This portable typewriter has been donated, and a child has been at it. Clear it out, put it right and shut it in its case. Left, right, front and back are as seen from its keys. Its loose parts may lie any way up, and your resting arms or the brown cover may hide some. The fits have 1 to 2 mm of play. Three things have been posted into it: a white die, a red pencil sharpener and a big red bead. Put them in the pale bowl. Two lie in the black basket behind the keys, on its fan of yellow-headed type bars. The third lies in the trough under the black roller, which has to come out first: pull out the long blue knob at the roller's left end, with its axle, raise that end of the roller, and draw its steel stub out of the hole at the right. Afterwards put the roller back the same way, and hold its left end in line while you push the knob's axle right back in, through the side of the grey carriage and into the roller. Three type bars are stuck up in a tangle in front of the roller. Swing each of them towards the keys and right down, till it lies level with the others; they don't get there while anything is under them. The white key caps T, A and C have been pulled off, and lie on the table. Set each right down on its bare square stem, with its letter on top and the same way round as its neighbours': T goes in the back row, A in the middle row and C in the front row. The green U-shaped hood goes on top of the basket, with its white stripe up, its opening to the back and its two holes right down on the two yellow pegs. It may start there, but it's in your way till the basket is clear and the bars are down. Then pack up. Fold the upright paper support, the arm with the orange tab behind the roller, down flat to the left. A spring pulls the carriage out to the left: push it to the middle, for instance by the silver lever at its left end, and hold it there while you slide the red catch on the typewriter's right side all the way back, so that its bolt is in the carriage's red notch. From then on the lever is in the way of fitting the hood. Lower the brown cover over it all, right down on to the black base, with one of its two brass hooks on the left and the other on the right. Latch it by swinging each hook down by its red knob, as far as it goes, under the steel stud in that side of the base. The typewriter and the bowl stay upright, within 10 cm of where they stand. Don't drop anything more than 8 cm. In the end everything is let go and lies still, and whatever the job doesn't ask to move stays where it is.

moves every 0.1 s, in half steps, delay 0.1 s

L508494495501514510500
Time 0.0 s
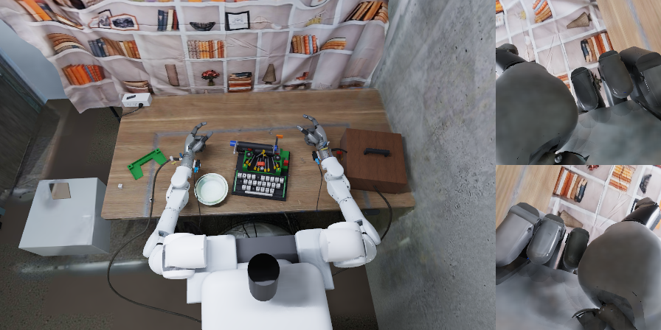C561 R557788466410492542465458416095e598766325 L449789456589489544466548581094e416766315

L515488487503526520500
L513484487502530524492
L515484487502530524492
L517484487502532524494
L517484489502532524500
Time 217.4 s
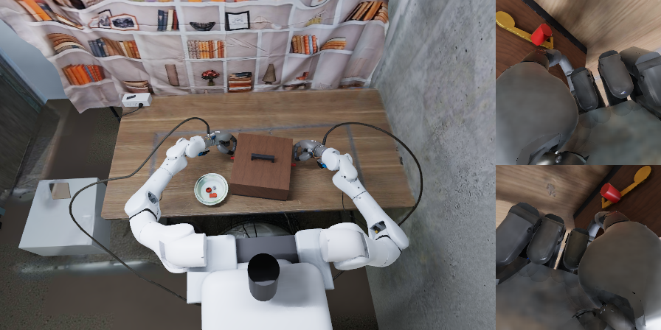C561 R550808432461592490486483402000e615754319 L476811442535591479513517598000e405742341

R496520498
R496512498
R498506500
hold
hold
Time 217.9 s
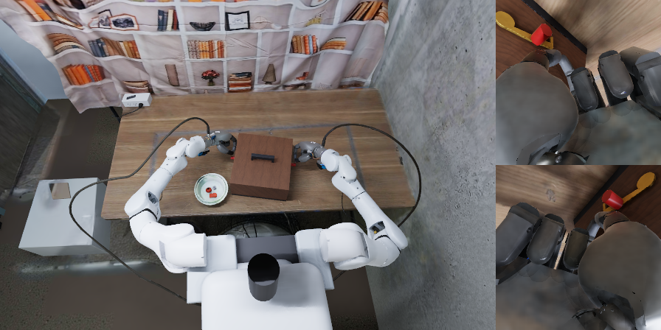C561 R550811432461592489485482403000e614754319 L476811442535591479513517598000e405743341

R496500500
R496500500
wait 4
R500506500 L500506500
R500512500 L500512500
R500514498 L500514498
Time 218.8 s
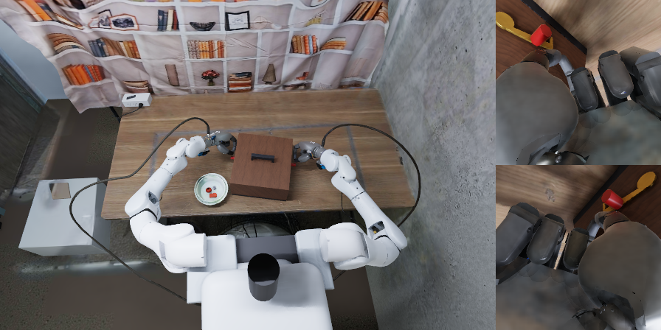C561 R550812432461592489486483403000e614755319 L476812442535591479513517598000e405743341

R500514498 L500514498
R500516500 L500516498
R500514498 L500514498
R500514498 L500516496
R500514498 L500516496
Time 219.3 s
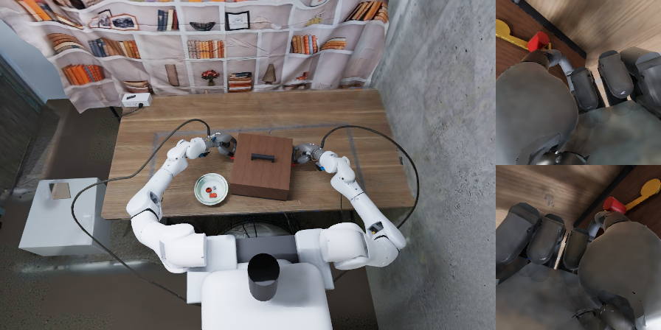C561 R550814432461592489486483403000e613756319 L476815442535591479513517598000e406744342

R500516498 L500516496
R500516496 L500516496
R500518494 L500518494
R501516492 L499516492
R499518490 L499518490
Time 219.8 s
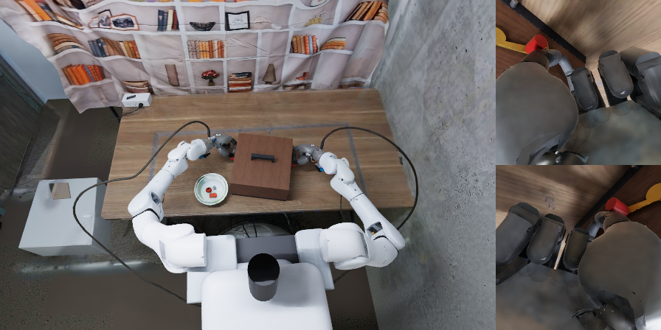C561 R550817433461592490486483402000e613756318 L476817442536591480513517598000e407744342

R499520488 L499520488
R499520486 L499522486
R499520484 L499520484
R497520482 L499518484
R497518484 L499516486
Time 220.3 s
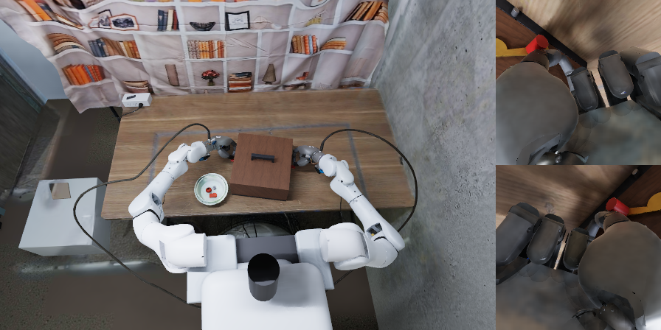C561 R550819431461592490485483402000e613757317 L476820441536591480513517598000e407745341

R497516482 L499514486
R495514482 L499514484
R497512484 L497514484
R497510486 L497514482
R497508486 L497512482
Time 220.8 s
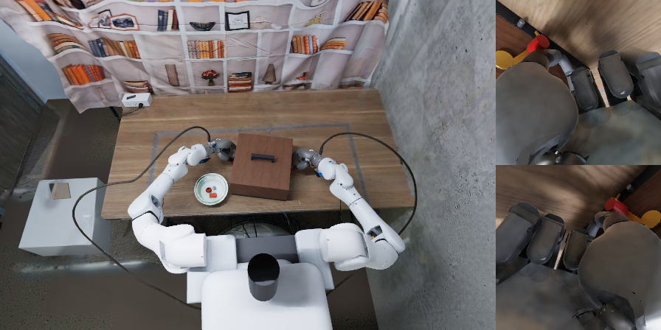C561 R549822428461592490486483403000e613757315 L476822438536591480513517598000e406746339

R499508484 L497510482
R499506486 L497508484
R501504488 L499508486
R501502488 L499506486
R501502488 L499506486
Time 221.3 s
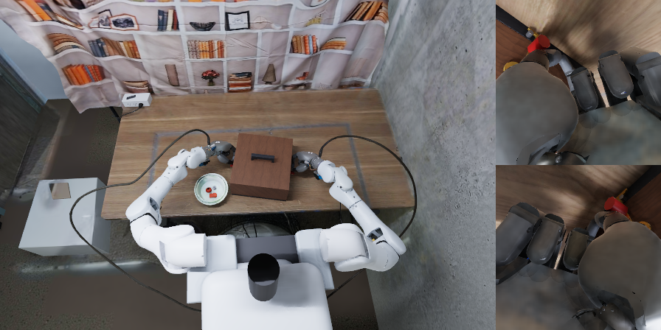C561 R549823426461592490486483403000e613757313 L476823435536591479513517598000e405746337

R501506488 L499506488
R501506490 L499506490
R500500500500500500500 L500500500
hold
hold
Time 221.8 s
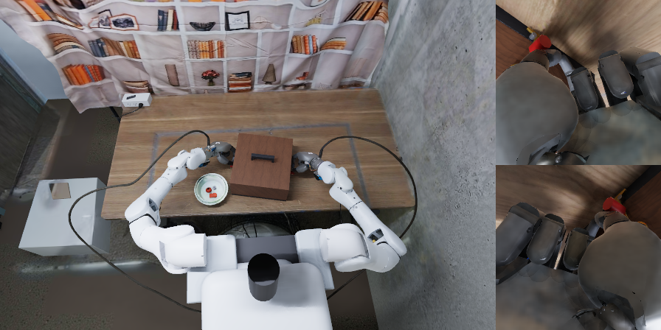C561 R549823426461592490485484402000e613757313 L476823435535591479513517598000e404746337

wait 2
L500504496
L498506496
L499506492
L499506488
L499506490
L499506490
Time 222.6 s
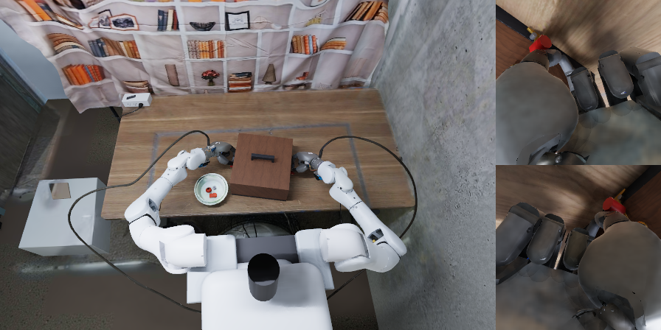C561 R549823426461592490486483402000e613757313 L476823435536591480513516598000e404746337

L499506492
L499508492
L499508492
L499508492
L499506492
L499506492
R503494512 L500500506
R506488524 L503494520
R516468525 L496478530
R523450520 L492462532
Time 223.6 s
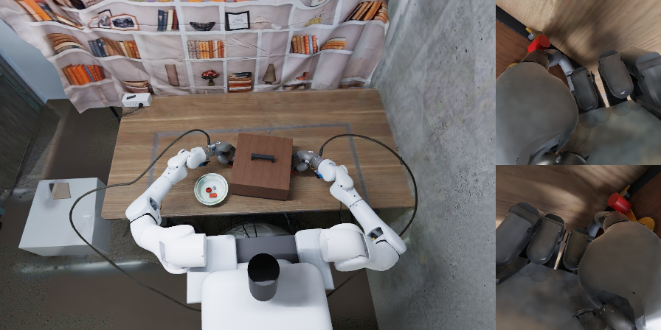C561 R550821428461591489486482403000e614756314 L476823436535591478514519597000e404745337

R533432510 L476436526
R538422505 L463420519
R540422499504502500514 L453412517506498498514
R540420495504502500509 L457410513506498498508
R541420489502500500520 L456412505504498500519
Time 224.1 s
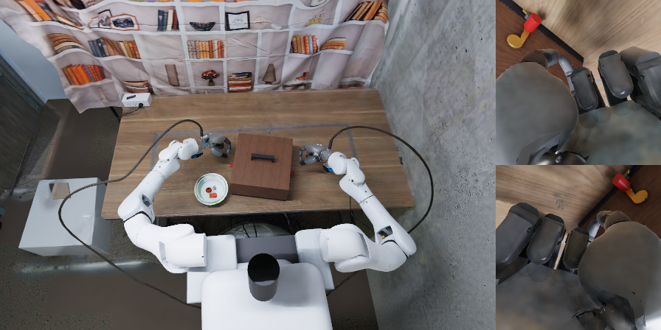C561 R558805427461591489486482403007e620750312 L467807438536591478513518597007e399739336

R543418485502500498515 L456410501504500500514
R543418481504502498529 L454410495504500500531
R542420479504502500524e512484465 L452410493504500500525
R527450488502502500511e504496478 L472442498504500500512
R512476501 L492472505
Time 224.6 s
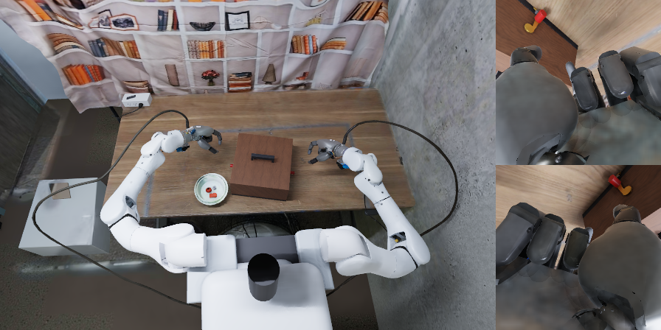C561 R567788422461591489485482403042e624744306 L456789436535591479513518598042e391731332

R502492502 L504490504
R500496502 L502492504
R500494502 L502494504
R500496502 L502494504
L502494504
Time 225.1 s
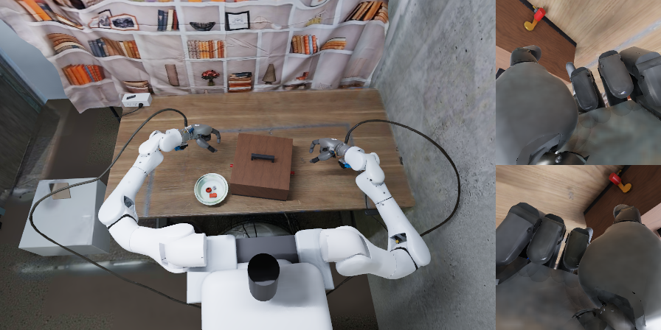C561 R567788422461591490485483403042e624744306 L456789436535591479513517598042e391730331

L500494504
L500496502
hold
hold
hold
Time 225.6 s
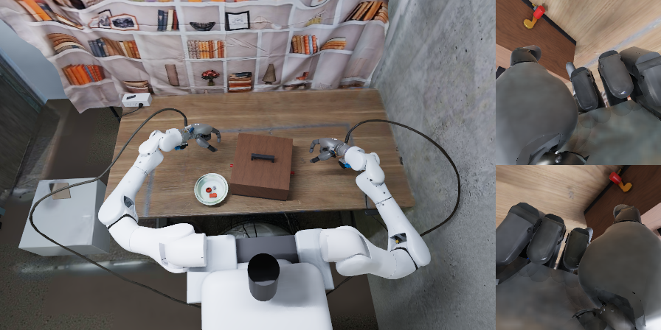C561 R567788422461591490485483403042e624744306 L457788436535591480513517598042e390730331

hold
hold
hold
hold
hold
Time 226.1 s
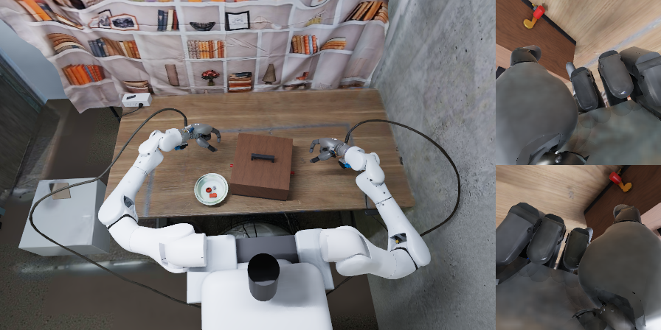C561 R567788422461591490485483403042e624744306 L457788436535591480513517598042e390730331

hold
hold
hold
hold
hold
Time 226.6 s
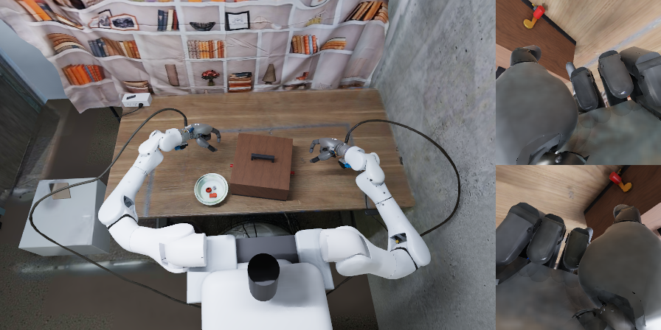C561 R567788422461591490485483403042e624744306 L457788436535591480513517598042e390730331

done
